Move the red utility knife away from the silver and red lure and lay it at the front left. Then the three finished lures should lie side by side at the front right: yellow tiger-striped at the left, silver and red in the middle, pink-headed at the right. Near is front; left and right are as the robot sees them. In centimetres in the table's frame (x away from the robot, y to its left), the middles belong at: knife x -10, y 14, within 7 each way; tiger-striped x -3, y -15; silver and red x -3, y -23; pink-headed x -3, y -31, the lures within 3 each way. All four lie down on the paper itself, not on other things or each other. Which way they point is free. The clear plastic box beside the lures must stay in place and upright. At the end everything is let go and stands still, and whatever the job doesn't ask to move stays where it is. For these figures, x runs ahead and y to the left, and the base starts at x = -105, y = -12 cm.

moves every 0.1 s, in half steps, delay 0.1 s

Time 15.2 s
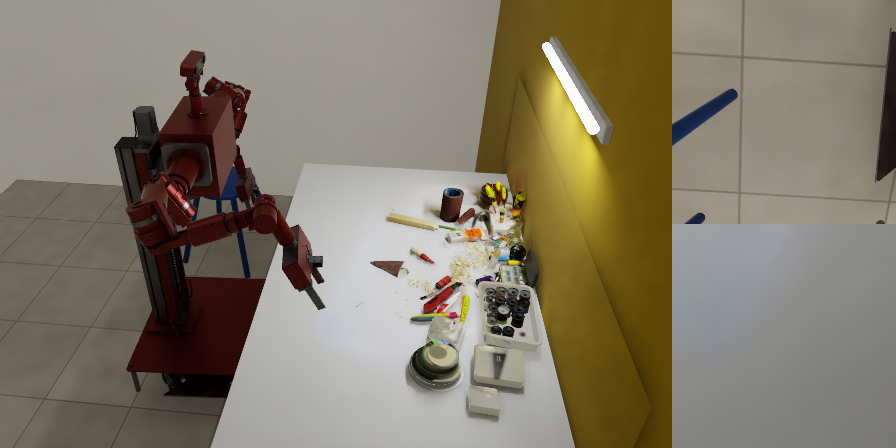C534 R485760550541591501503500400094e390703535 L401873826518598499495500400094e393754878 E500508

B518504511
B518503512
B518503512
B518503512
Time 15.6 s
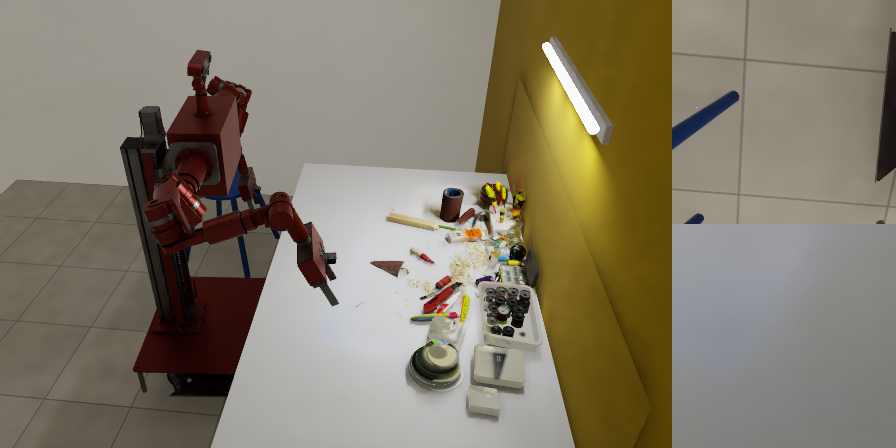C534 R494760553541591502505500400094e399703536 L403873827518598500498500400094e394754880 E500508

B518504512
B518504511
B518504511
B518504511
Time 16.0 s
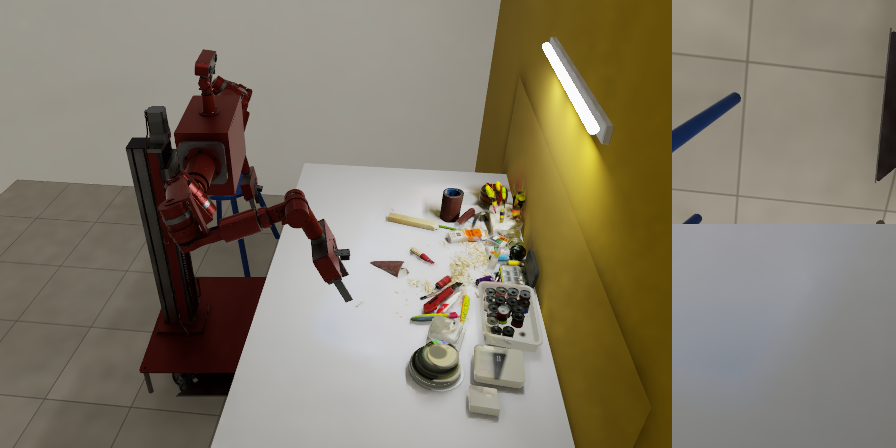C534 R503760557541591503508500400094e409703538 L405873829518598500500500400094e395754881 E500508

B518504512
B518504512
B518504512
B518504512
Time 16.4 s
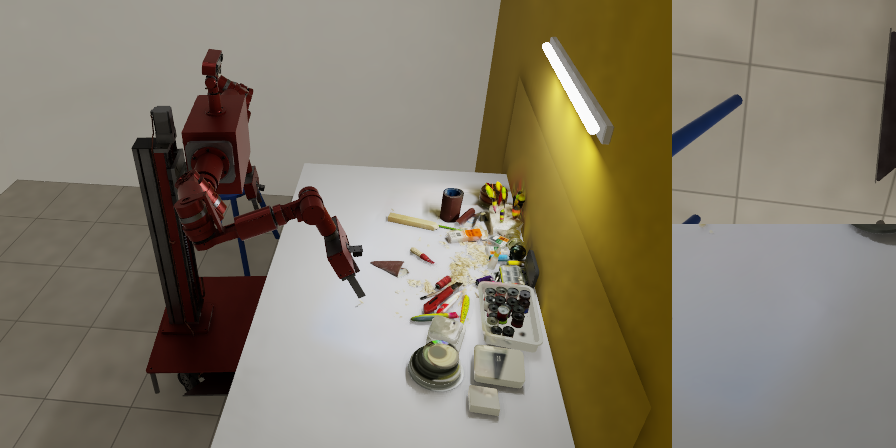C534 R512760562541591504511500401094e417703539 L407873831518598501503500400094e396754882 E500508

B518503511
B518503512
B518503512
B518504512
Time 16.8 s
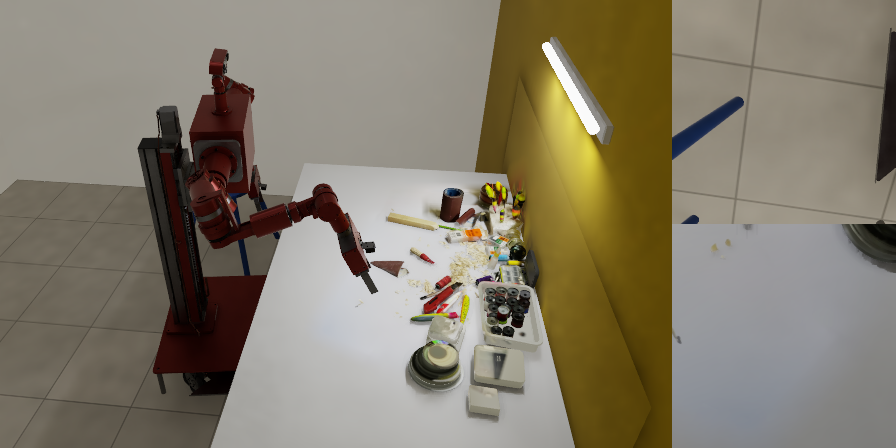C534 R520760566541591505513500401094e426703541 L409873832518598501505500400094e396754884 E500508

B518504512
B518504511
B519504511
B519504511
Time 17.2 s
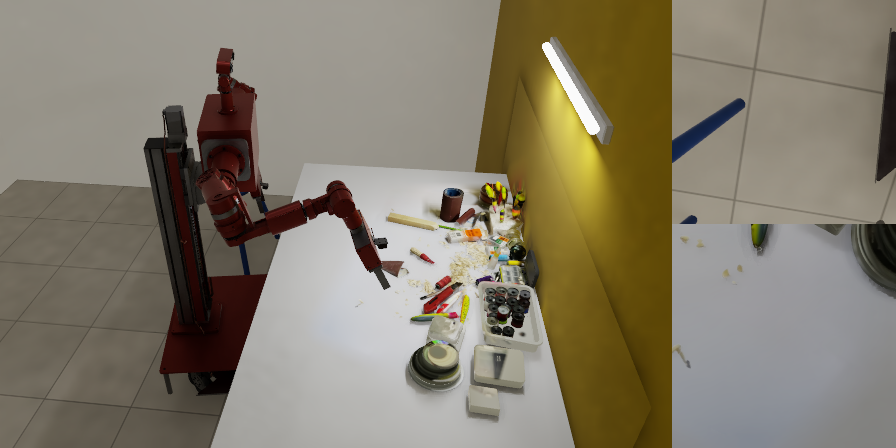C534 R527760569541591506515500401094e434703543 L411873834518598501507500400094e397754885 E500508

B518504512
B518504512
B518503512
B518503512
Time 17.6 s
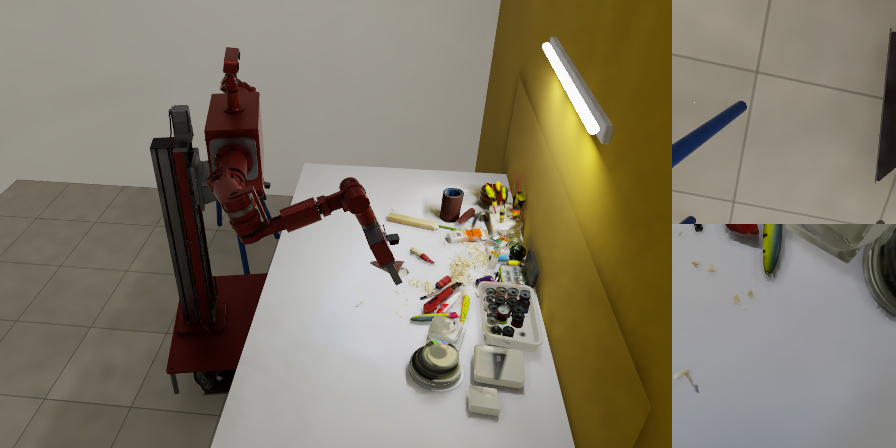C534 R535760574541591507517500401094e443703546 L413873835518598502509500400094e398754886 E500508

B518503512
B518504512
B518504512
B518504511
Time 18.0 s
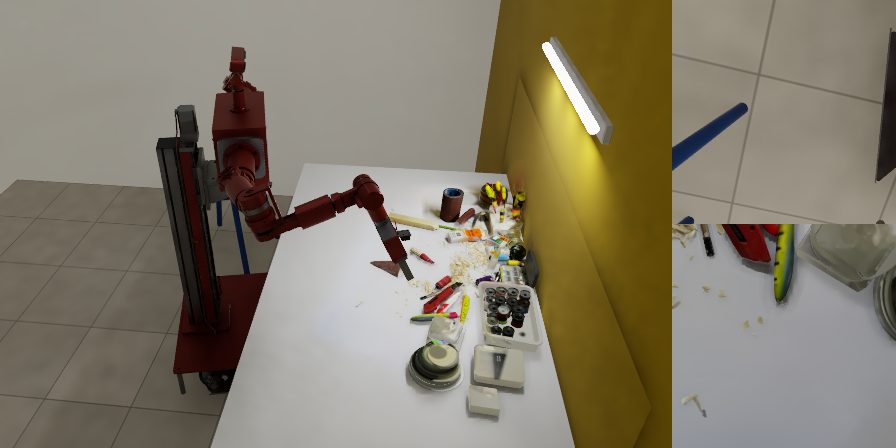C534 R544760579540591508520500402094e453703548 L415873837518598502512500401094e398754888 E500508

B518504511
B518503512
B518503512
B518503512
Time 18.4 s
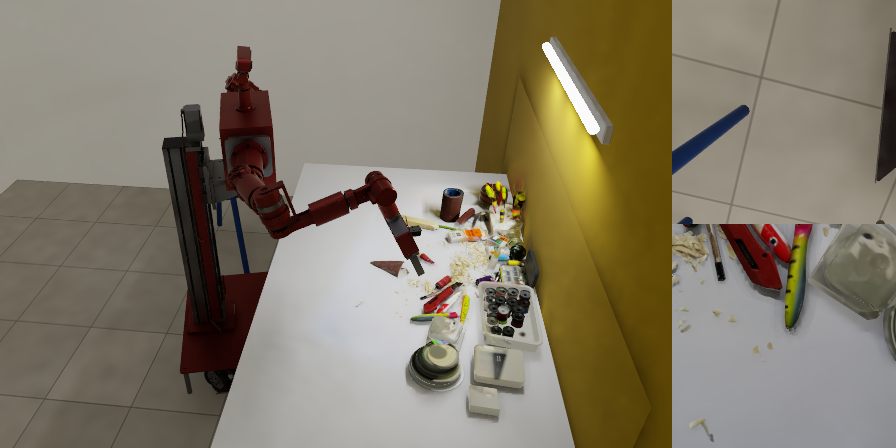C534 R551760584540591509522500402094e460703551 L417873839518598503514500401094e399754889 E500508

B519504512
B519504511
B519504511
B518504511
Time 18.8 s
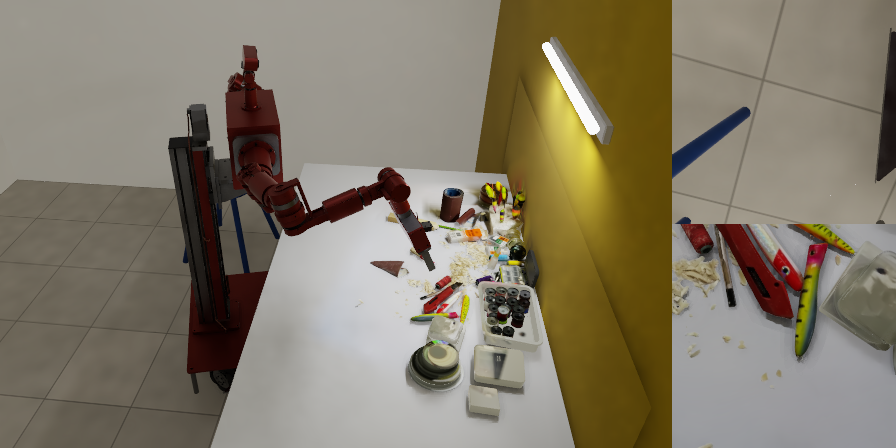C534 R559760589540591510524500403094e469703554 L418873841517598503517500401094e399754890 E500508

B518504512
B518503512
B518503512
B518503512
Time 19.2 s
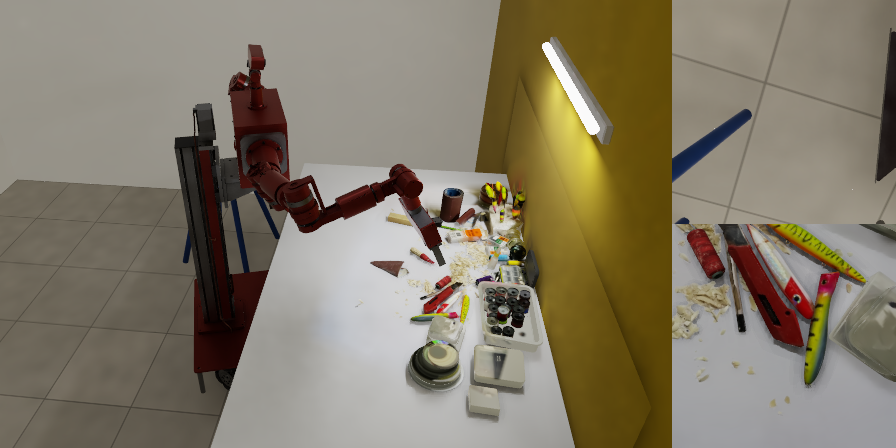C534 R567760594540591511527500404094e477703557 L420873843517598504519500402094e400754892 E500508

B518504512
B518504511
B518504511
B518503511
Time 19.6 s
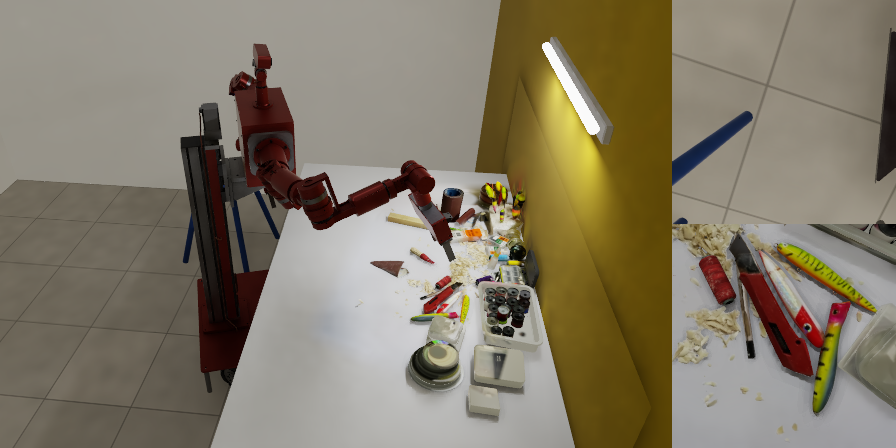C534 R574760599539591512529500404094e486703560 L422873844517598504521500402094e401754893 E500508

B513502508
B509501505
hold
hold
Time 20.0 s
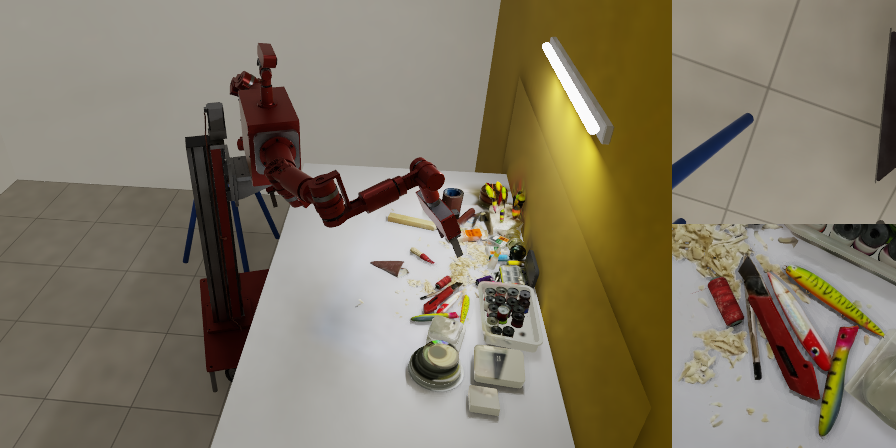C534 R580760603539591513530500405094e492703563 L423873846517598504523500403094e401754894 E500508

hold
hold
hold
E380656
E380656
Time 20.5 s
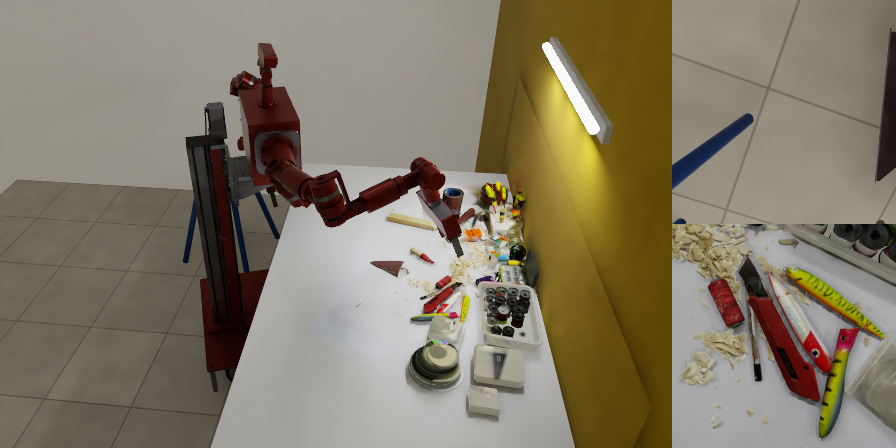C534 R580760603539591513530500405094e492703563 L423873846517598504523500403094e401754894 E494516

E425610
E481539
E499506
hold
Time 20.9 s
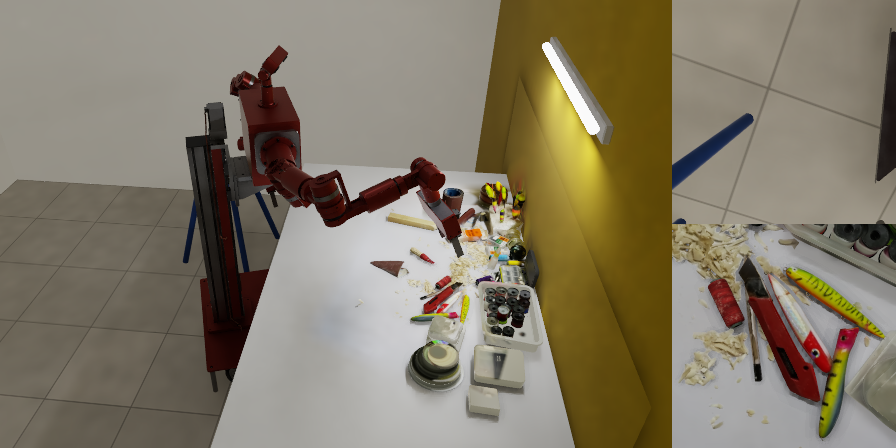C534 R580760603539591513530500405094e492704563 L423873846517598504523500403094e401754894 E476539

hold
R497520496497498505500e509500502
R487568486489490516500e522508510
R470622473484482532500e538520515
R450658463481476540500e546532518
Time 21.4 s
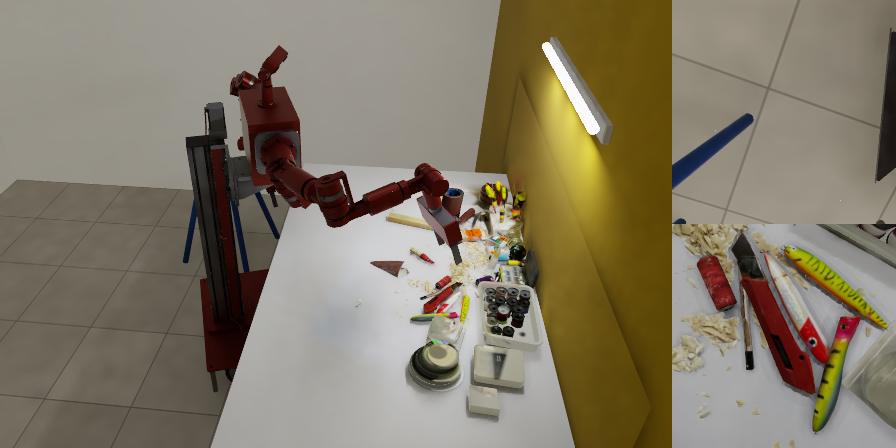C534 R578770602530595510536498407094e495705564 L423873846517598504523500403094e401754894 E476539

R436660462481474540500e542538516
R434634466484480536500e535538514
R453584477492488524500e522526510
R480534492498494511500e509510504
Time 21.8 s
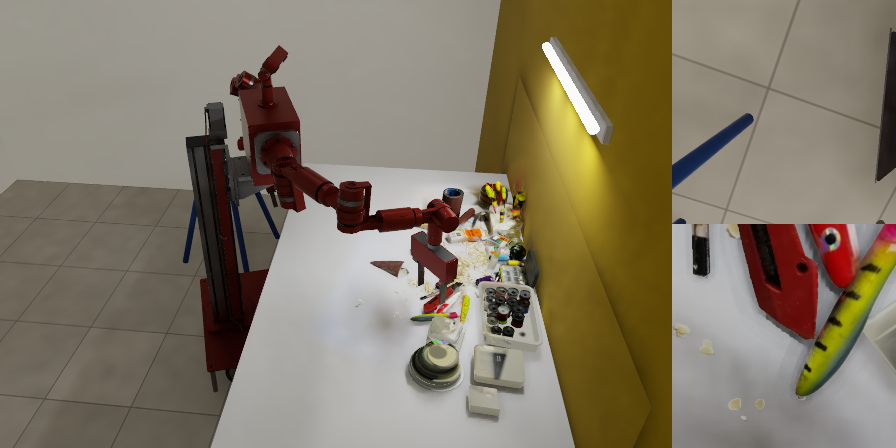C534 R566800594503600500551499414094e503712567 L423873846517598504523500403094e401754894 E476539

R496506499
hold
hold
hold
R502504500500500500460
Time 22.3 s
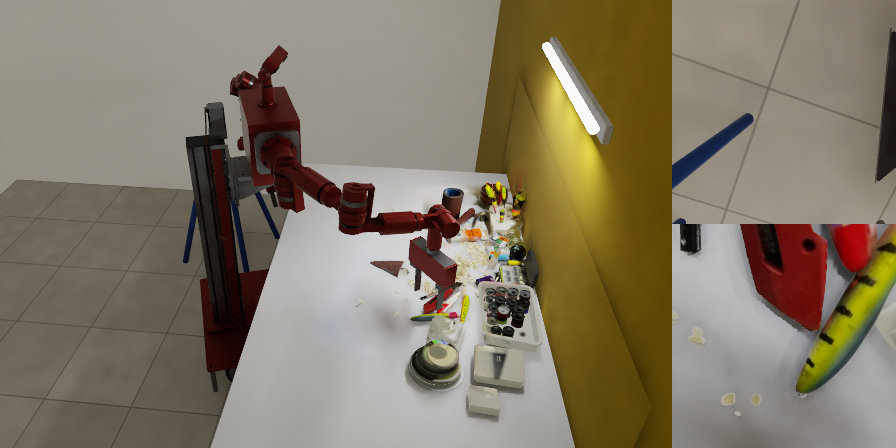C534 R564803593500600500553500415094e504713567 L423873846517598504523500403094e401754894 E476539

R502512500500500500460
R500516500500500500466
R500514500500500500484
R502514502500500500493
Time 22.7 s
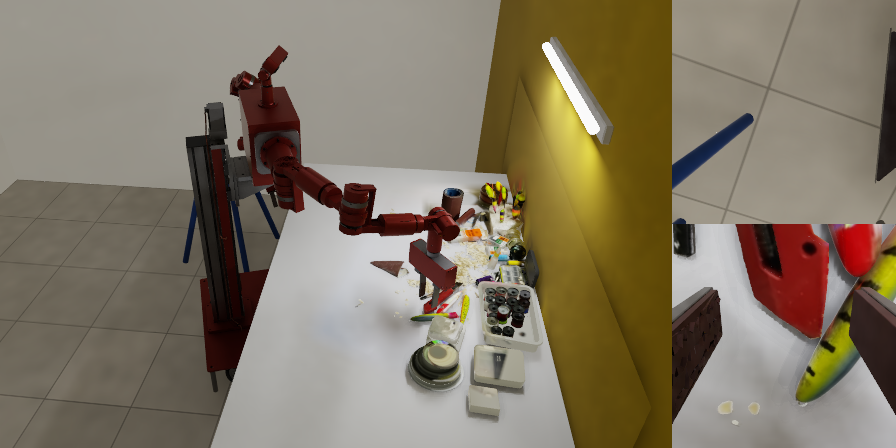C534 R564805593500600500553500415049e504714568 L423873846517598504523500403094e401754894 E476539

R502516500
R500520500
R500524500
R500522500
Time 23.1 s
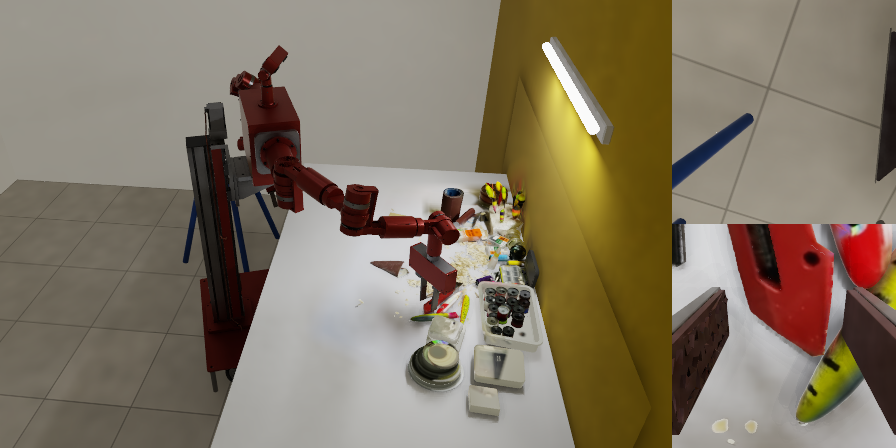C534 R565810593500600500553500415045e505715568 L423873846517598504523500403094e401754894 E476539

R498518500
R498520500
R500512500500500500479
R500502500500500500479
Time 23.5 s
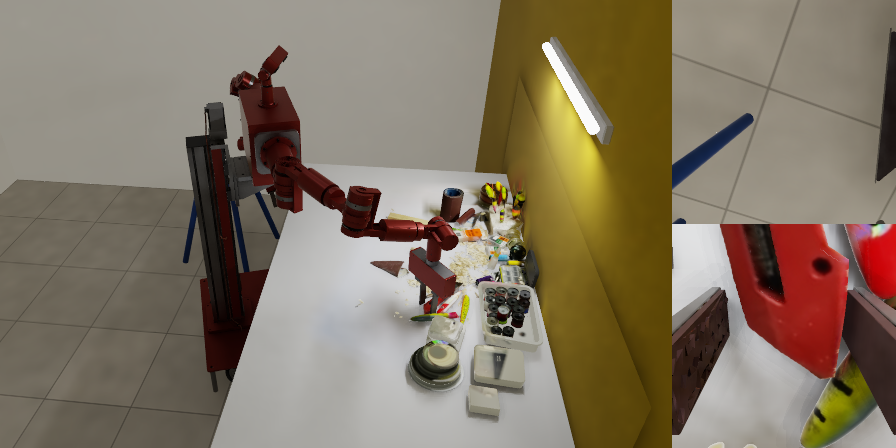C534 R565814593500600500553500415037e506716568 L423873846517598504523500403094e401754894 E476539

R500500500500500500487
R500500500500500500487
R500498500500500500487
R500484500
R500472500
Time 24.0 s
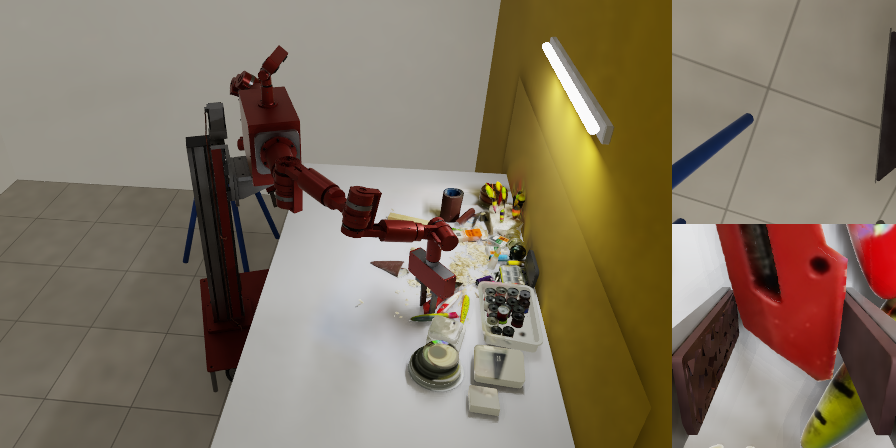C534 R565813593500600500553500415037e505716568 L423873846517598504523500403094e401754894 E476539

R500448500
R500426500
R495430515
R488438533
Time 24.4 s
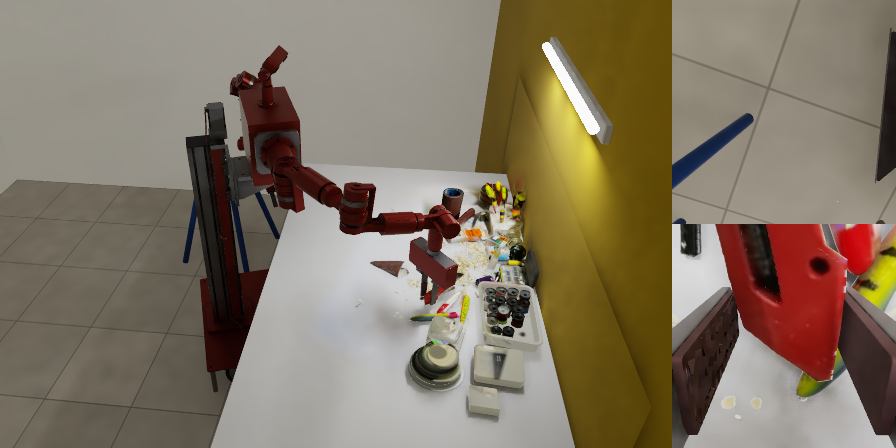C534 R564802594500600500553500415037e504713568 L423873846517598504523500403094e401754894 E476539

R492466522
R501492504
hold
hold
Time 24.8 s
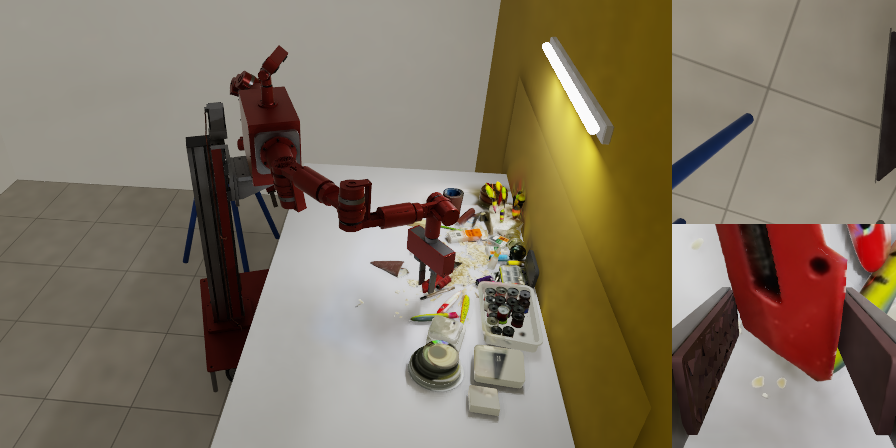C534 R563796597500600500553500415037e504711568 L423873846517598504523500403094e401754894 E476539

hold
R499498506e505498503
R501500524498500500490e512498510
R503504546e526500517
R501508569496500501490e536500526
R499510588e544500536
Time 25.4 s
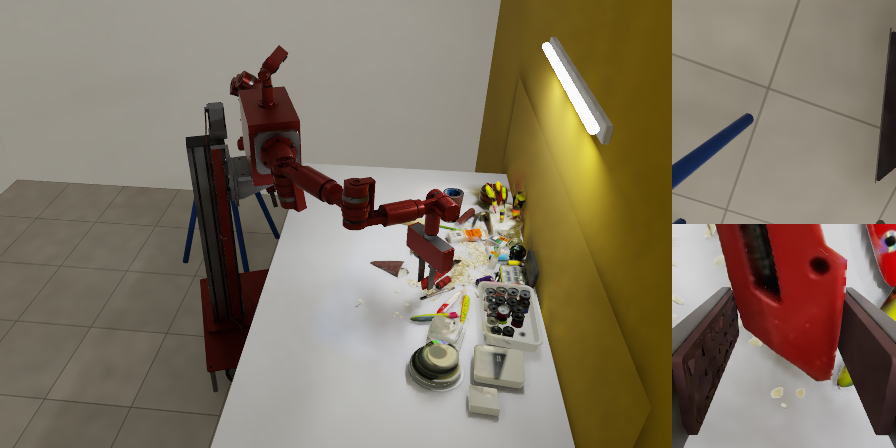C534 R563797606500600498552499414037e509711572 L423873846517598504523500403094e401754894 E476539

R491512602496498499490e547500542
R482514616e553504551
R473516621e554506557
R463518623498500498490e553508563
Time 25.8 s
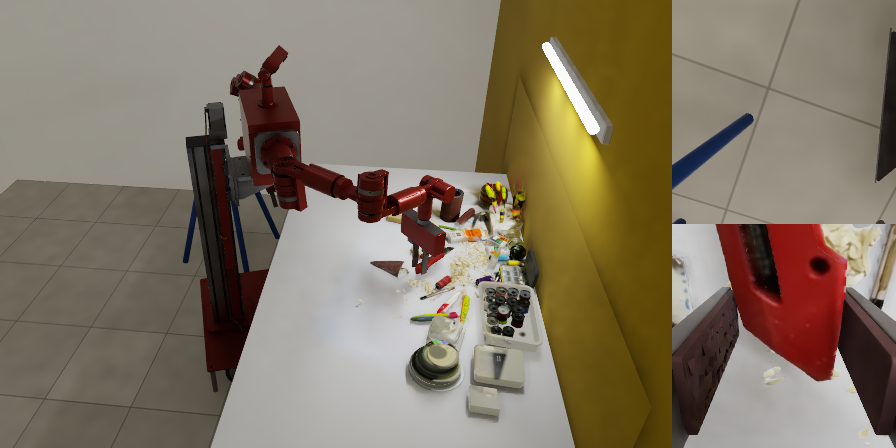C534 R560800631500600496552497414037e519712582 L423873846517598504523500403094e401754894 E476539

R451520624e552510567
R440520622e548512568
R434516611502496500490e542514567
R432514601504496501490e535514563
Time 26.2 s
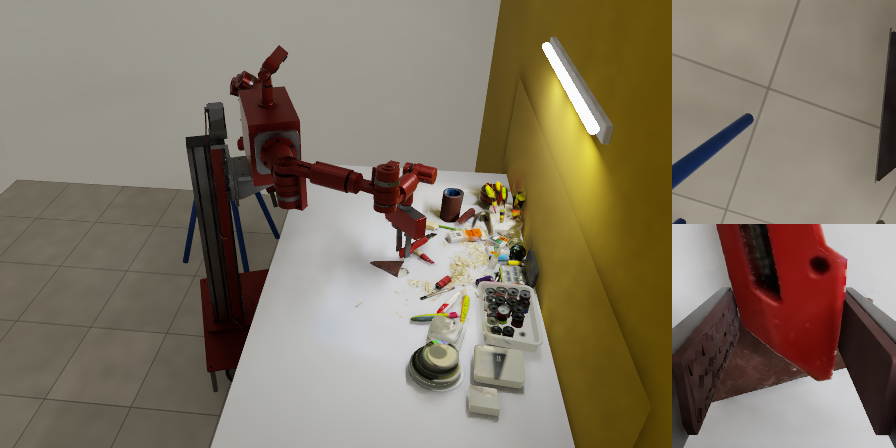C534 R549804653501600496551496414037e528714594 L423873846517598504523500403094e401754894 E476539

R433512586e527514558
R436510571504500501490e522512553
R444508558e516510542
R459504541502498502490e512508532
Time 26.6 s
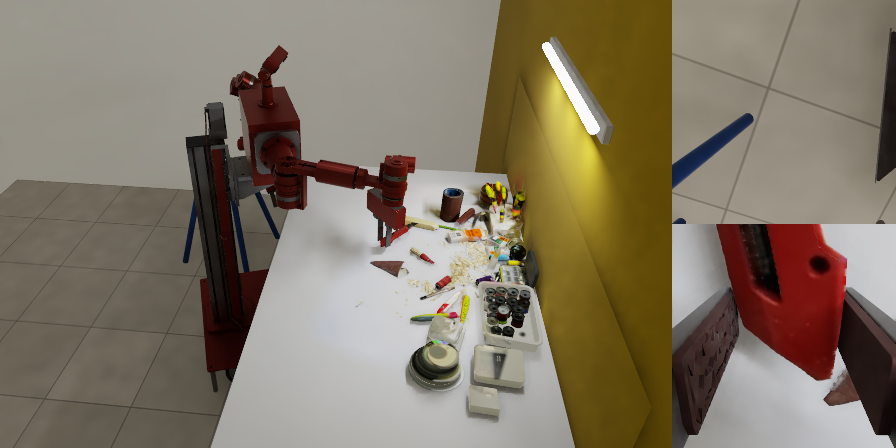C534 R534807673500600499552499414037e535717607 L423873846517598504523500403094e401754894 E476539

R476500523e505504517
R491500508e501500504
hold
hold
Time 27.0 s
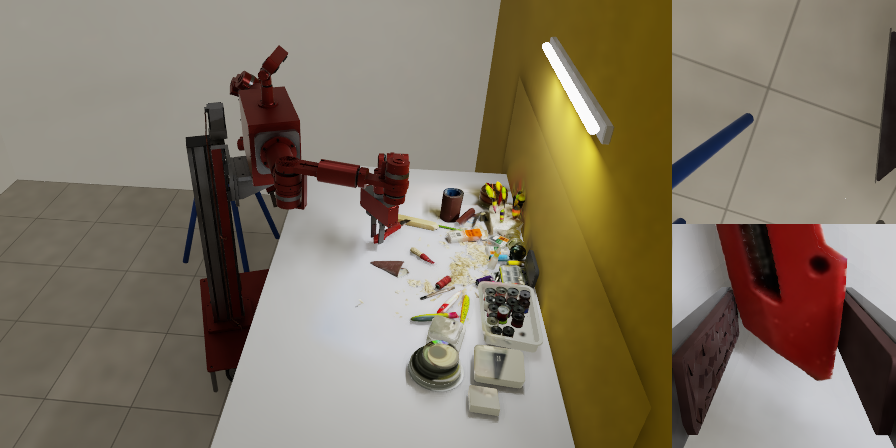C534 R531807676500600500552500415037e536718610 L423873846517598504523500403094e401754894 E476539

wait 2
R500510500
R500522500
R500526500
R500526500
R498516500
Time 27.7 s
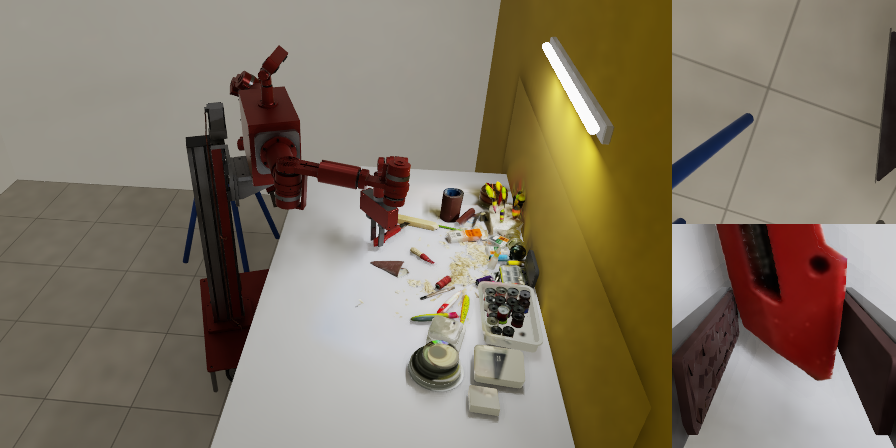C534 R531811676500600500553500415037e536720610 L423873846517598504523500403094e401754894 E476539

R498508498
R500506498
R500504500502500500514
R500500500502500500510
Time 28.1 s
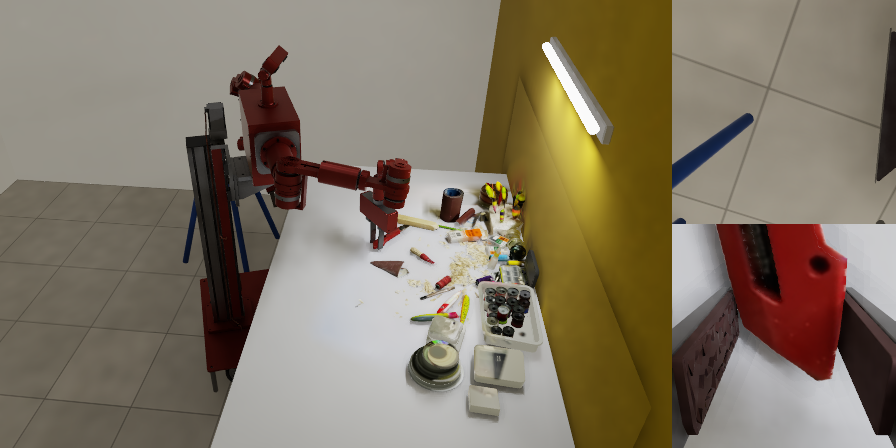C534 R531813676500600500553500415041e536722611 L423873846517598504523500403094e401754894 E476539

hold
hold
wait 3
R500486500
R500470500
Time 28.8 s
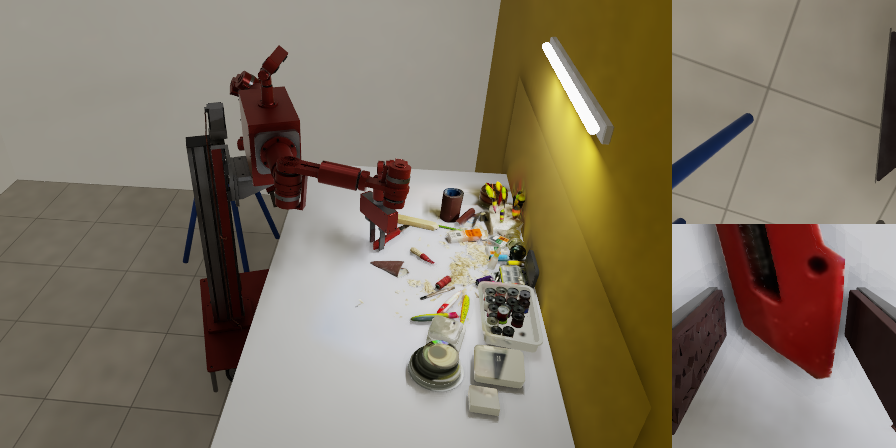C534 R531812676500600501553501415048e536720610 L423873846517598504523500403094e401754894 E476539

R500448500
R502432502
R513436485496484503491
R522444467495468505491e488460480
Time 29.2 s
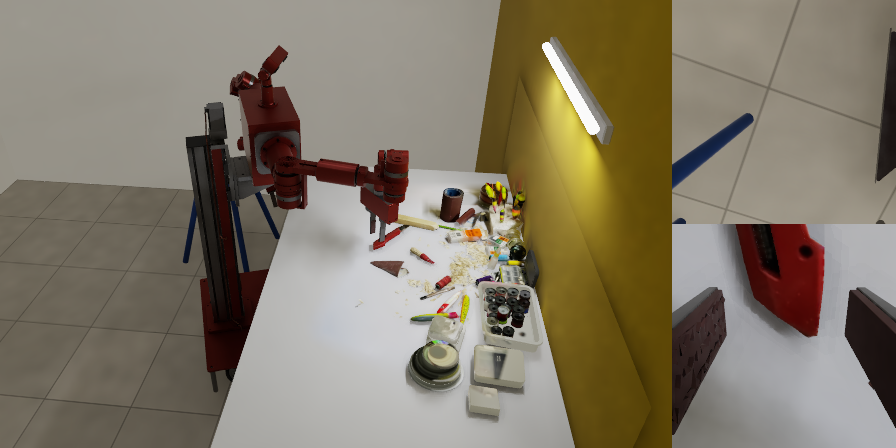C534 R531802675499600500555500416045e535716609 L423873846517598504523500403094e401754894 E476539

R516470477498482502500
R505492495
hold
hold
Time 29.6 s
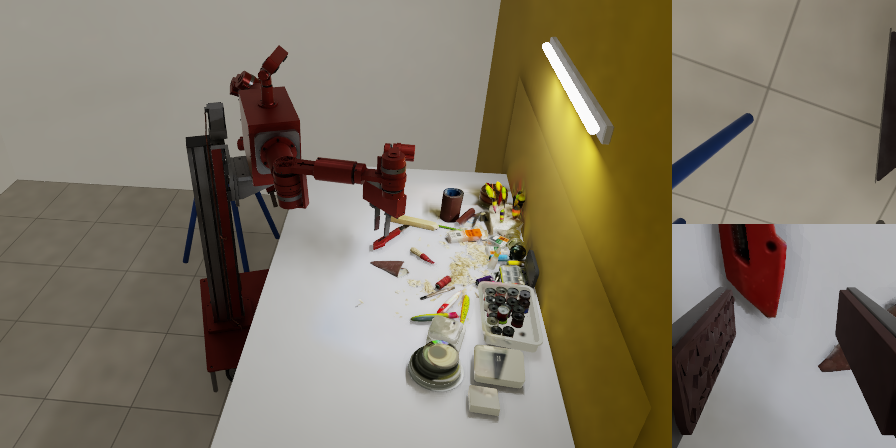C534 R534796672498600499564500423040e534711606 L423873846517598504523500403094e401754894 E476539

hold
R504500497e500500500
R513500495e499500496
R529500492e498502492
R542500486500498500500e495504487
R553502478502496500500e494506481
R563504469502496500500e492506477
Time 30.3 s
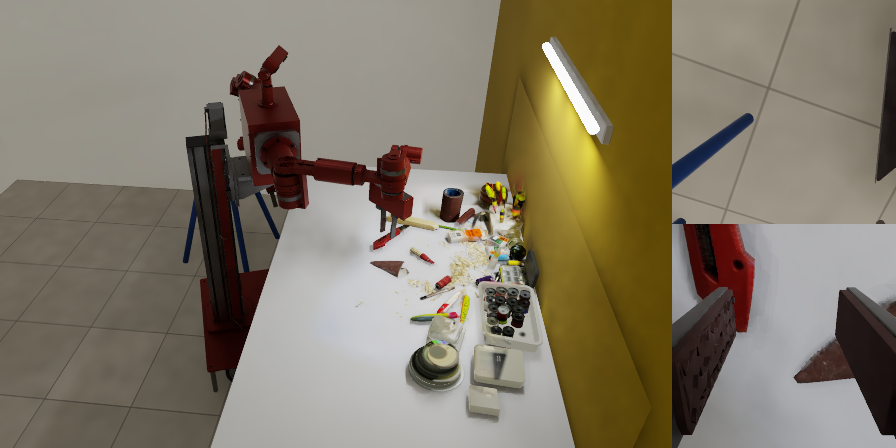C534 R541797669498600499565500424040e533712604 L423873846517598504523500403094e401754894 E476539

R572504460500496498500e491506475
R575504447500496498500e489508474
R577506434500496500500e486508470
R577508424500496500500e486508468
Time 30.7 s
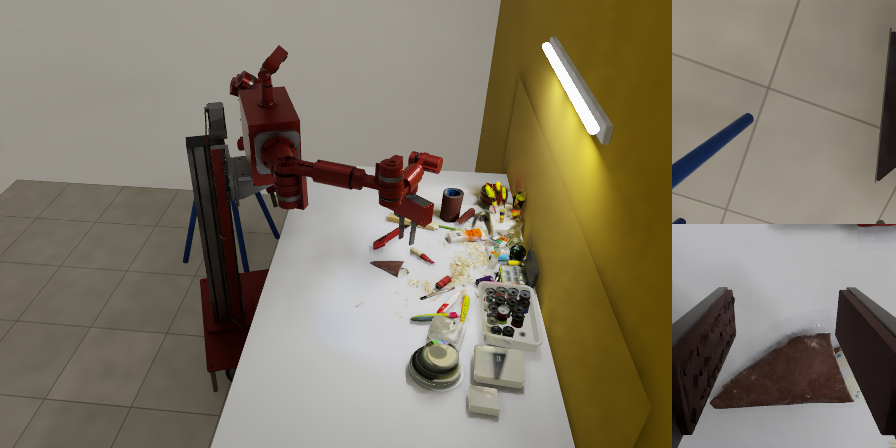C534 R557798659499600499568500427040e531714599 L423873846517598504523500403094e401754894 E476539

R571508415500496500500e486510468
R565510404498496500500e484508469
R560510397498496500500e484508470
R549510393498494500500e482508471
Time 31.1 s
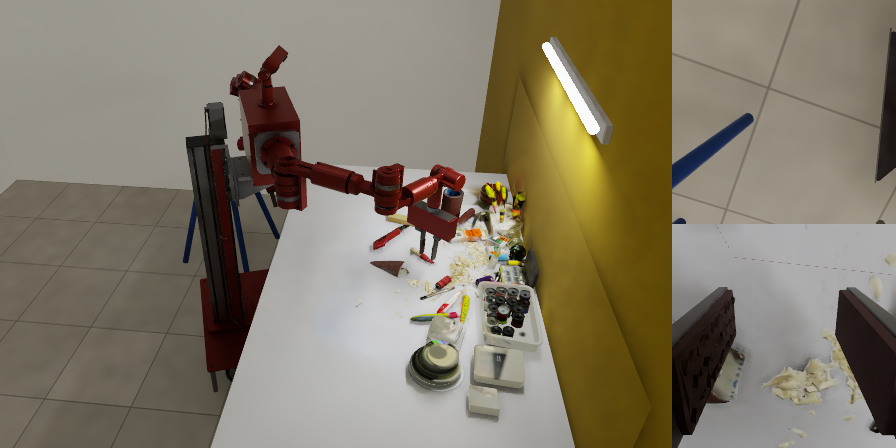C534 R572800640499600498571500430040e528716593 L423873846517598504523500403094e401754894 E476539

R540510390496496503500e483506473
R528508393496496503500e485506476
R521508398e483504477
R513508408498498502500e486504480
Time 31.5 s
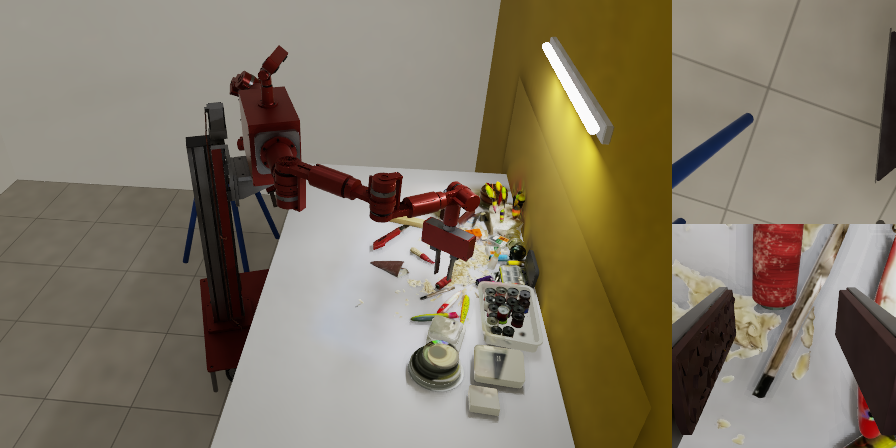C534 R580802616498600496574499433040e524717587 L423873846517598504523500403094e401754894 E476539

R507506421e489504486
R502506436498498502500e491504487
R499504453e495502493
R499502474e497500496
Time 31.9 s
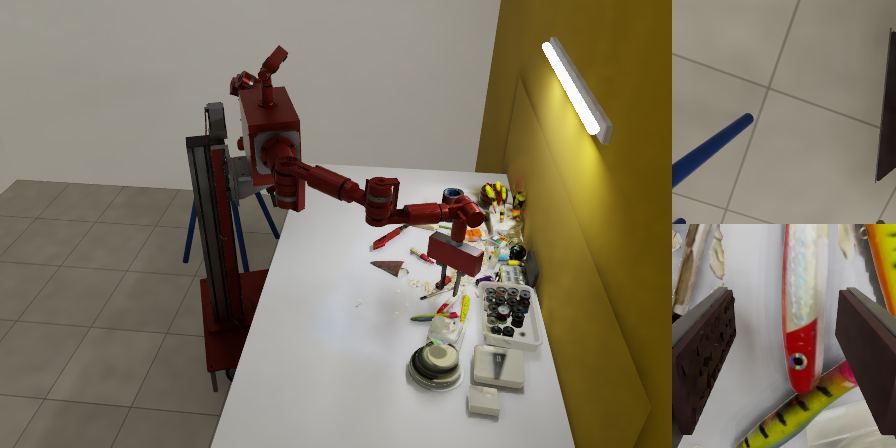C534 R581804601496600495575499434040e522718583 L423873846517598504523500403094e401754894 E476539

R500500488e500500500
hold
hold
hold
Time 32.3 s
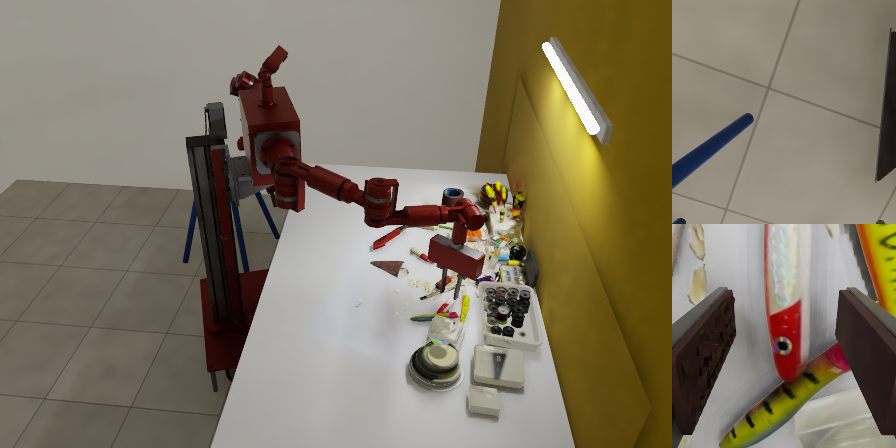C534 R581804598496600495575499434040e521718583 L423873846517598504523500403094e401754894 E476539

hold
R500510498
R499522496500498502500
R499526496
R500520498
R500520498
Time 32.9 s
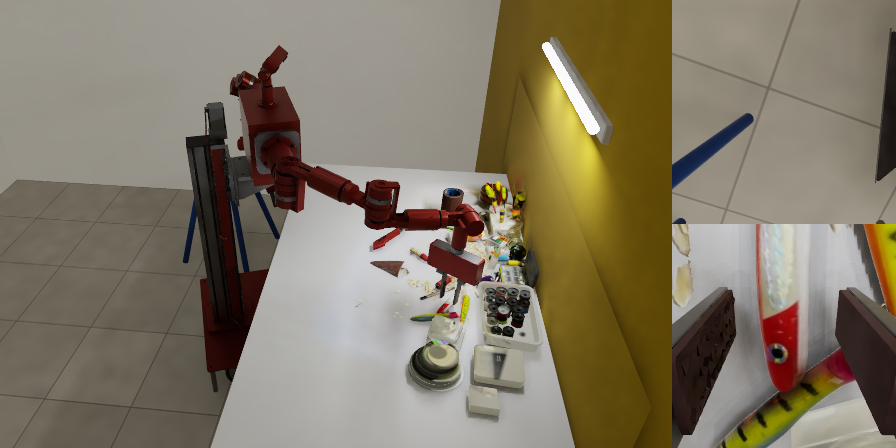C534 R581808597495600495576500435040e521720583 L423873846517598504523500403094e401754894 E476539

R500524500
R500522500
R500518500
R500520500
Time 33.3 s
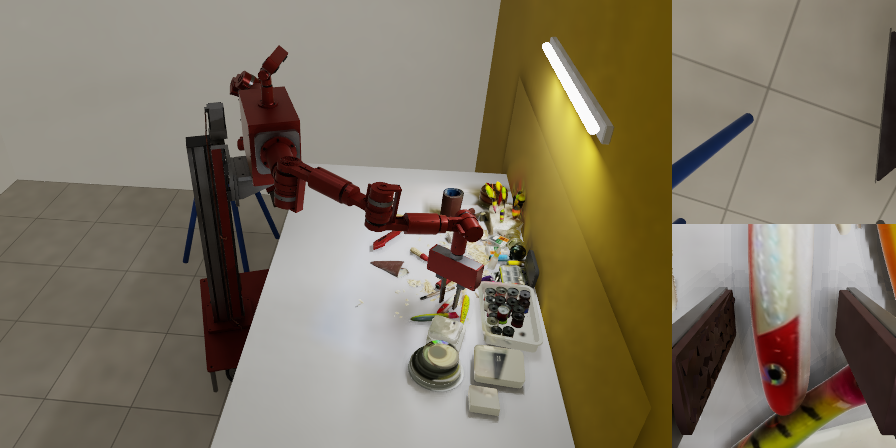C534 R581813596495600494576500435040e522722583 L423873846517598504523500403094e401754894 E476539

R500512500500500500471
R498502500500500500471
R500498502500500500487
R500498500500500500488
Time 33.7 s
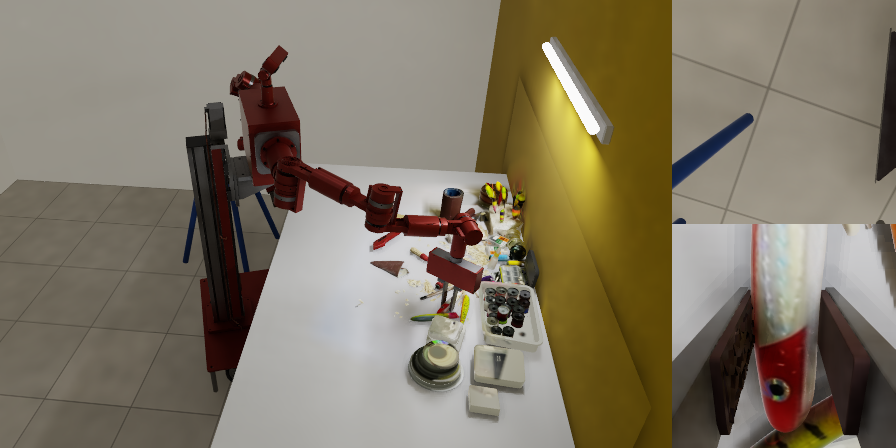C534 R581815596495600494576500435023e522723583 L423873846517598504523500403094e401754894 E476539

R500500500500500500488
R500500500500500500488
R500484500
R500470500
R500446500
R500428500
